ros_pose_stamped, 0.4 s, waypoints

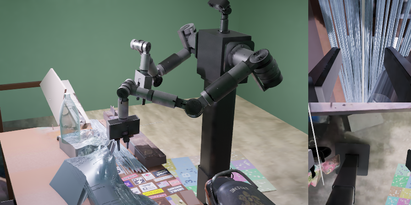R 443 -95 168, 13 1 -99, 5 -100 -1, 80. L 629 193 46, -1 -17 -99, 99 10 -3, 36. Camera 1031 1739 857, -32 -88 -34, -94 34 0
right_pose: {position: {x: 0.4428, y: -0.0951, z: 0.1677}, orientation: {x: -0.997, y: -0.024, z: -0.067, w: 0.005}}
right_gripper: {position: 0.0800}
left_pose: {position: {x: 0.6286, y: 0.1934, z: 0.0463}, orientation: {x: 0.669, y: 0.738, z: -0.067, w: 0.053}}
left_gripper: {position: 0.0361}

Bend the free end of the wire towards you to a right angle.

right_pose: {position: {x: 0.4429, y: -0.0950, z: 0.1678}, orientation: {x: -0.997, y: -0.023, z: -0.068, w: 0.006}}
left_pose: {position: {x: 0.6297, y: 0.2074, z: 0.1271}, orientation: {x: 0.668, y: 0.740, z: -0.066, w: 0.053}}
left_gripper: {position: 0.0360}
